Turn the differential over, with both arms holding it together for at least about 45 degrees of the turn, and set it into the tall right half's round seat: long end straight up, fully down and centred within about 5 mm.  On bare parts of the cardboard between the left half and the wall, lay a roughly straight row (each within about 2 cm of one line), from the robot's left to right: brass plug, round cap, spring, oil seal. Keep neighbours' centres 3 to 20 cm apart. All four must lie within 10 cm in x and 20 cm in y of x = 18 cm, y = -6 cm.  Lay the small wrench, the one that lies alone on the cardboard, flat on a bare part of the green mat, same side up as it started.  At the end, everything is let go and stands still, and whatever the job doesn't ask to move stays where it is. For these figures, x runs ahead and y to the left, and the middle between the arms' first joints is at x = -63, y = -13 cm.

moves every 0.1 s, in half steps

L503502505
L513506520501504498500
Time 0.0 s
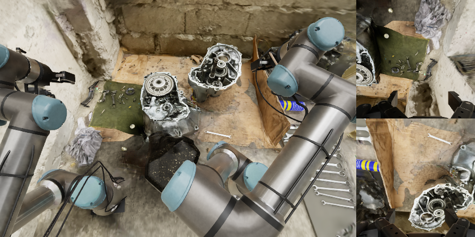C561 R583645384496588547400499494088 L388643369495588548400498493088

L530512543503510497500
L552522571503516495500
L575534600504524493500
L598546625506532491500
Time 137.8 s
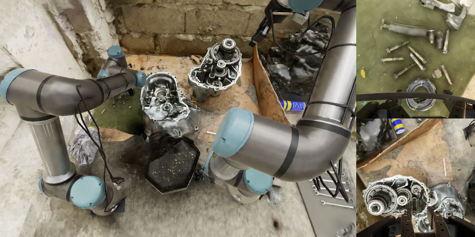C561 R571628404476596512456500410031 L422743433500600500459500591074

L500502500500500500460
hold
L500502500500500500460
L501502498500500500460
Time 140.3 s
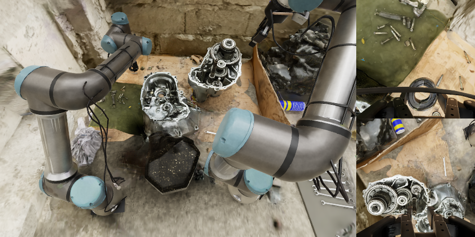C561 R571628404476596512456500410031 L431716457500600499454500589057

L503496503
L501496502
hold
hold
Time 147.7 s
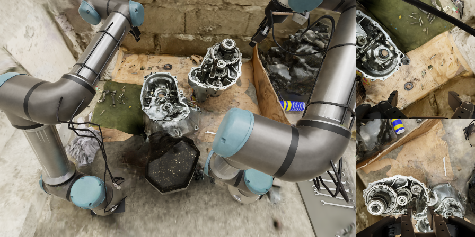C561 R571628404476596512456500410031 L440659455513597520423497564088

L426390443508484492500
L424388443510484492500
L415376437511484490500
L408364433511482488500
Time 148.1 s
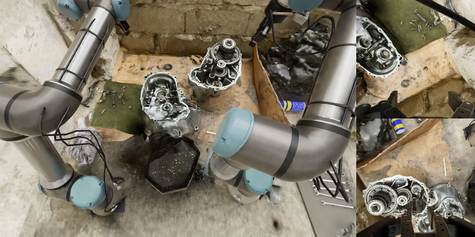C561 R571628404476596512456500410031 L430645448514596525419497559088

L405358430511480488500
L428390444509484490500
L425386445511484490500
L424382443511484490500
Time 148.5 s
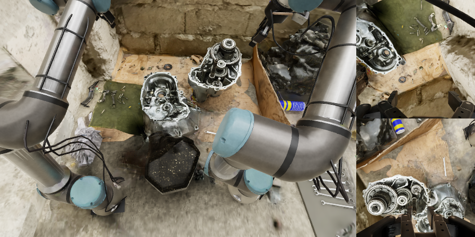C561 R571628404476596512456500410031 L420631441516594530415498553088

L419374440511484490500
L413368436511482490500
L422382442511484490500
L433396449508486492500
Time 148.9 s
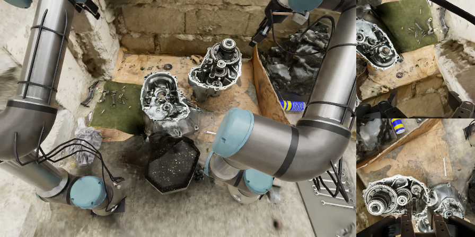C561 R571628404476596512456500410031 L410616433518592535411499547088

L453428465508490494500
L471454478505494497500
L485474488
L493486494
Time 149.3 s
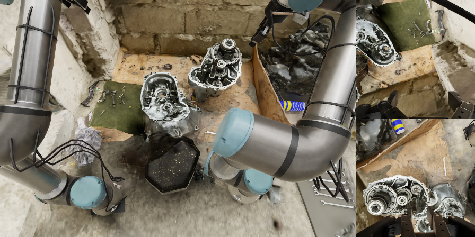C561 R571628404476596512456500410031 L406609430518591538410499544088

L499492498
L500496500
hold
hold
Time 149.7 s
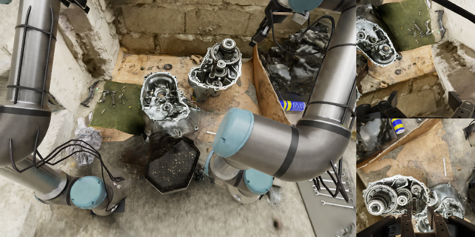C561 R571628404476596512456500410031 L406609430518591538410499544088

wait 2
R498506499
R497522497499498498500
R491548494497496495500
R485580488496494493500
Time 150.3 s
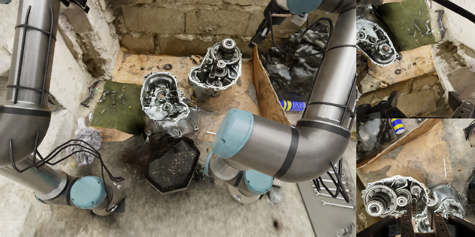C561 R571630404477597512456500410031 L406608430518591538410499543088

R476614479496492491500
R469648469494490490500
R462678457493490488500
R455704443493488486500
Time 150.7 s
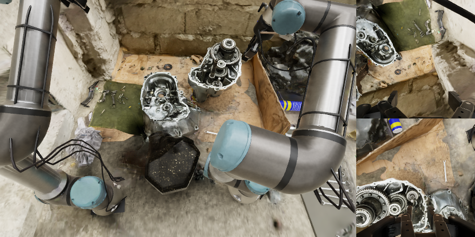C561 R567647401481598508460500408031 L406609430518591538410499543088

R451726427494486484500
R447740410492486481500
R460688425495488486500
R459692413495490486500
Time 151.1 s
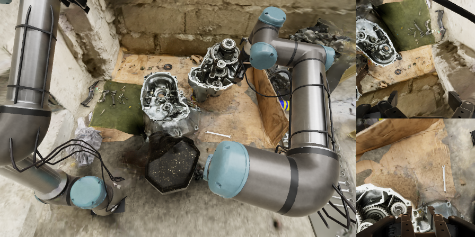C561 R562673392487599505465500406031 L406609430518591538410499543088

R458696398495488486500
R457710381496488484500
R456716367496488484500
R460710361496488484500
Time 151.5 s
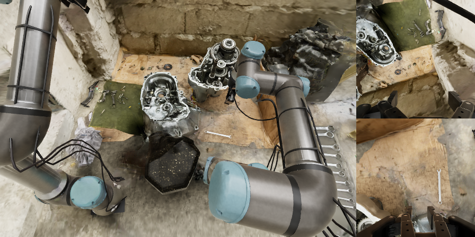C561 R557694381492600503469500405031 L406609430518591538410500543088

R465692363496488484500
R473666375497490487500
R478634393497492489500
R486598420498494491500
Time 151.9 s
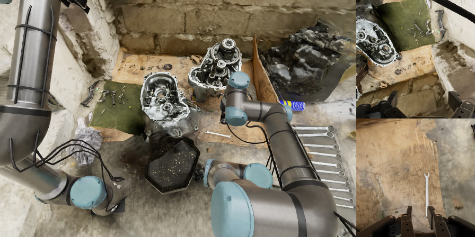C561 R553718364498600501474500404031 L406609430518591538410499543088

R491562446499496496500
R496536468
R498518483
R498508491
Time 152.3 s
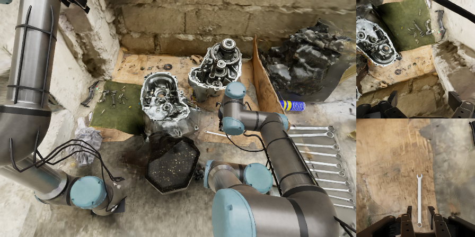C561 R552724359499600500475500403031 L406609430518591538410499543088

R499504496
hold
hold
hold
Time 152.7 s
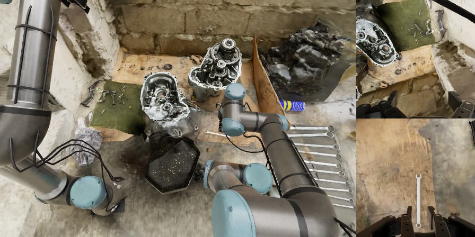C561 R552725358500600500475500403031 L406609430518591538410499543088

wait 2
R499510502
R499520502
R499530502
R500538500
R499542498
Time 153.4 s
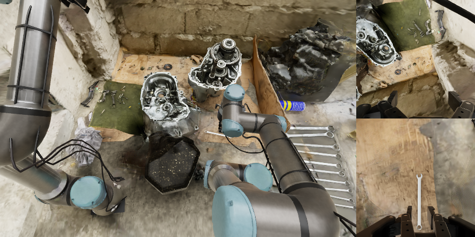C561 R552727359500600501475500403031 L406609430518591538410499543088

R499542498
R499544498
R499544498
R499544498
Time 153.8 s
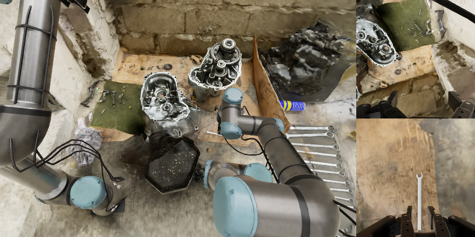C561 R552732359500600501475500403031 L406609430518591538410499543088

R499544498
R499544498
R501544498
R501544498
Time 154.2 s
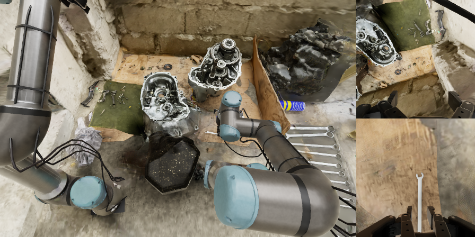C561 R552738358500600501475500403031 L406609430518591538410499543088

R501544498
R501538498
R500532500
R500522500
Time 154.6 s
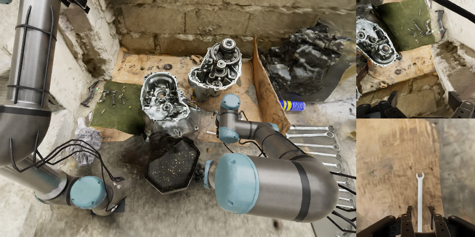C561 R552742358500600501475500403031 L406609430518591538410499543088

R500514500
R500508500
R501502498
R501500498500500500470
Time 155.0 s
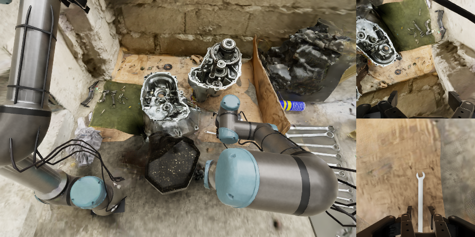C561 R552743358500600500475500403031 L406609430518591538410499543088

R501500498500500500470
R500498500500500500470
hold
R500498500500500500482
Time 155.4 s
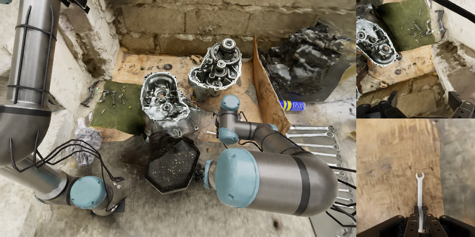C561 R552744358500600500475500403008 L406609430518591538410499543088

R500498500500500500493
R499498502500500500493
R499498502500500500493
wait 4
R500476500
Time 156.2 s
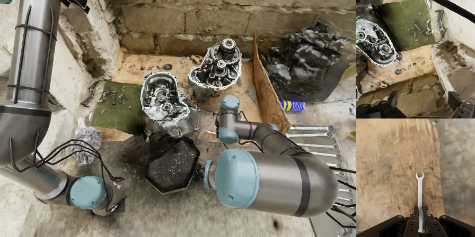C561 R552743358500600500475500403008 L406609430518591538410499543088

R500452500
R500424500
R501402498
R496390499
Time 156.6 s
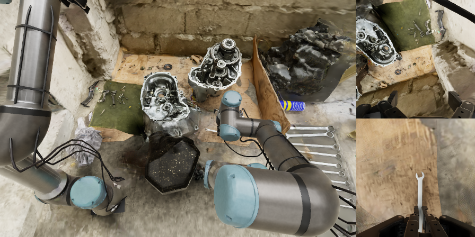C561 R552737359500600500475500403008 L406609430518591538410499543088

R494382500
R468380504
R444382510500496500493
R411384516500494500492
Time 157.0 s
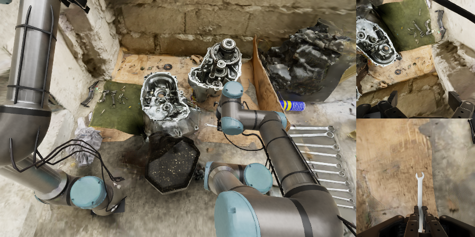C561 R549721359499600500476500403008 L406609430518591538410499543088

R387386522500492500493
R369388526500490500492
R359390527500490500492
R354392528500490500492
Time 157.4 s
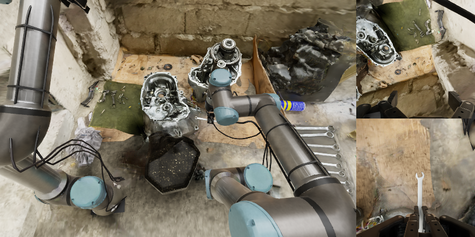C561 R536709362499600500479500402008 L406609430518591538410499543088

R387418520500492500492
R387418520500492500492
R385416522500492500492
R374408525500492500492
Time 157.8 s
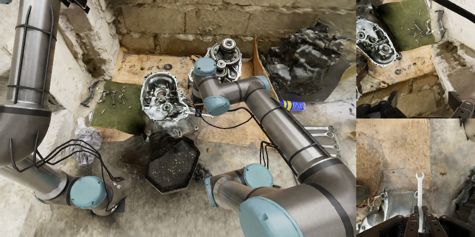C561 R520697365499600500483500402008 L406609430518591538410499543088

R363400526500492500492
R356396529500490500492
R352394528500490500492
R387420520501492498492
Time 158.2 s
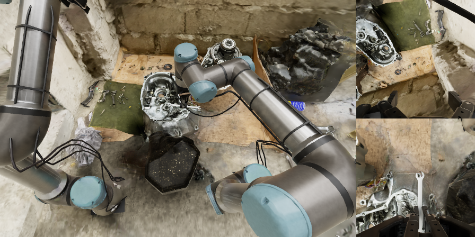C561 R503685369499600500486500401008 L406609430518591538410499543088

R387418520501492498492
R385418522500492500492
R374408525500492500493
R367404527500492500492
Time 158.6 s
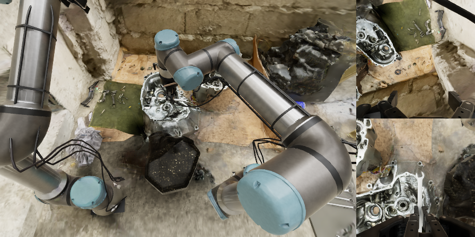C561 R489674372500600501490501401008 L406609430518591538410499543088

R365402527498490499492
R380414523498492499492
R397428521498492499492
R429450512
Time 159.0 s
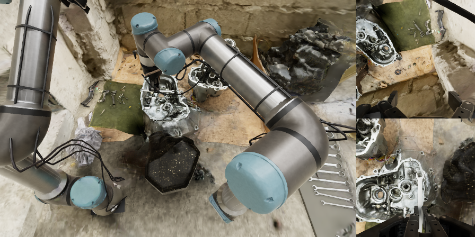C561 R474664375500600500493500400008 L406609430518591538410499543088

R454470509
R476484504
R489494503
R496498501
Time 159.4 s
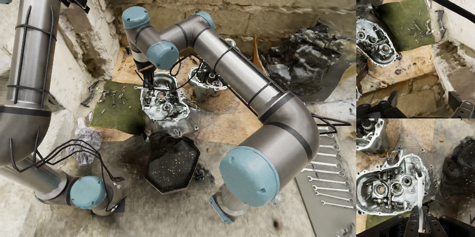C561 R470661376500600500495500400008 L406609430518591538410499543088

hold
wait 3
R485514509
R443548529500496500492
R383604554502494501492
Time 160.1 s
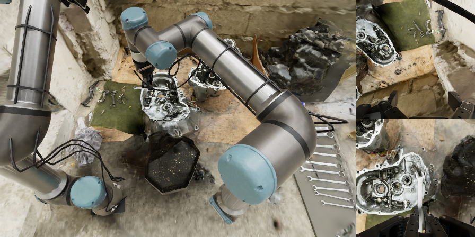C561 R468663377500600500495500400008 L406609430518591538410499543088

R317670574502488501492
R339652563502490501492
R304702561500488500492
R353656540500490500492
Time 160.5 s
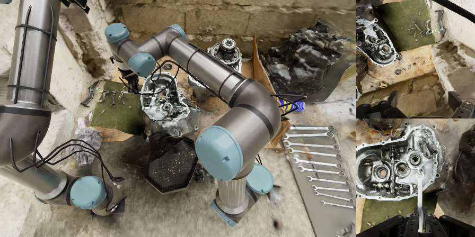C561 R447682385500600500499500400008 L406609430518591538410499543088

R327702531500488500492
R369656520500492500492
R350694511500490500492
R354704499500490500492
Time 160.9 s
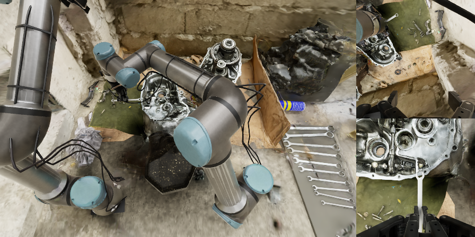C561 R432700388500600500503500400008 L406609430518591538410499543088

R385664497500492500492
R407638492500492500492
R442590493
R464554495
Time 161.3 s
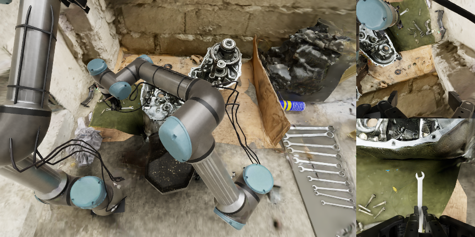C561 R417721387500600500507500400008 L406609430518591538410499543088

R480530497
R490514499
R496506501
hold
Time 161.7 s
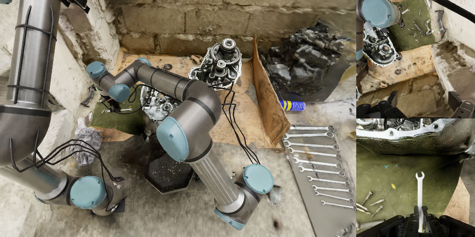C561 R416723387500600500508500400008 L406609430518591538410499543088

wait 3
R500510500
R500520500
R500530500
R502538499
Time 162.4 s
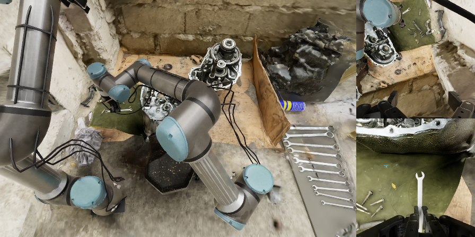C561 R415725387500600500508500400008 L406609430518591538410499543088

R502542499
R502544499
R502544499
R502544499
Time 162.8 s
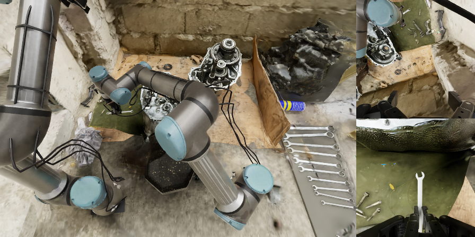C561 R415730387500600500508500400008 L406609430518591538410499543088

R502544499
R502546499
R502546499
R502546499
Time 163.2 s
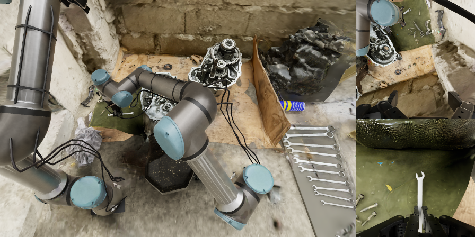C561 R415735387500600500508500400008 L406609430518591538410499543088

R502546499
R502544499
R502538499
R502530499
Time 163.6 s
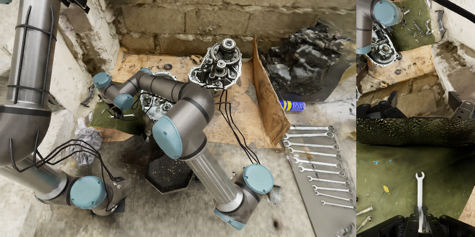C561 R415740387500600500508500400008 L406609430518591538410499543088

R502520499
R502512499
R502508499500500500522
R502506499500500500522
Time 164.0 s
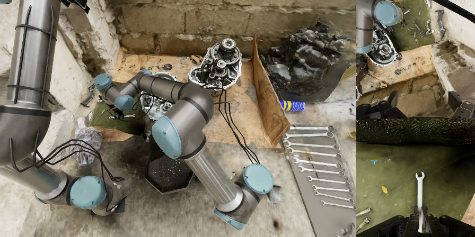C561 R415742387500600500508500400008 L406609430518591538410499543088

R502504499500500500522
R502502499500500500522
R500500500500500500515
hold
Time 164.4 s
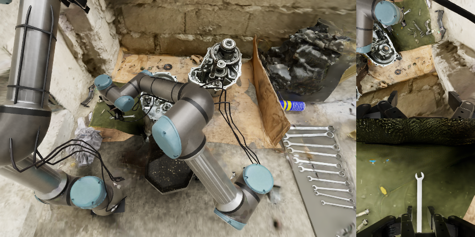C561 R416742387500600500508500400031 L406609430518591538410499543088

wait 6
R502476499
R502454499
R509422496500500500540
R514396493500500500540
R526372488500500500540
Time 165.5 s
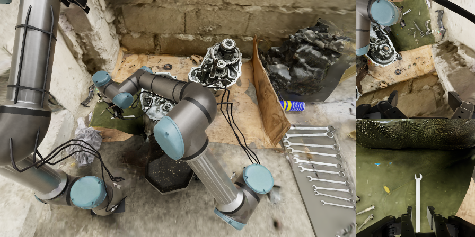C561 R416735387500600500508500400037 L406609430518591538410499543088

R536354482500500500540
R545342479500500500540
R552334474502500501529
R555336473502500501517
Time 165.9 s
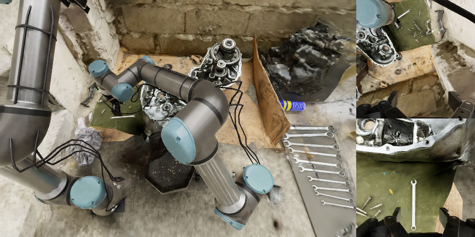C561 R421717384500600500508500400075 L406609430518591538410499543088

R555340473502500501517
R550364476500500500508
R542384480
R528418487
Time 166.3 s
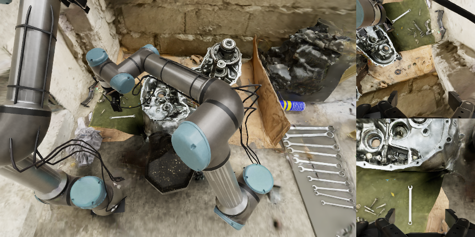C561 R427700381500600500508500400088 L406609430518591538410499543088

R519448492
R510470494
R505484497
R502492499
